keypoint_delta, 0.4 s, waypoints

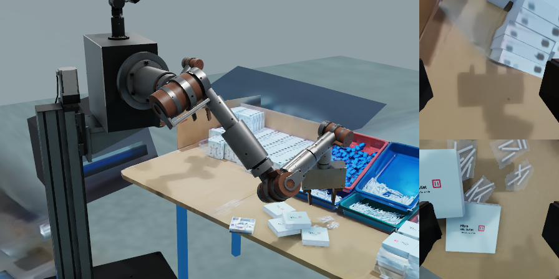R 387 778 1528, 7 98 21, 100 -7 -3, 72. L -37 718 2281, 23 96 13, 89 -16 -43, 72. Base. Camera 910, 0 34 94, 100 0 0

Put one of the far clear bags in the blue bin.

R561568562472494471464505531 L500500500 B500500500
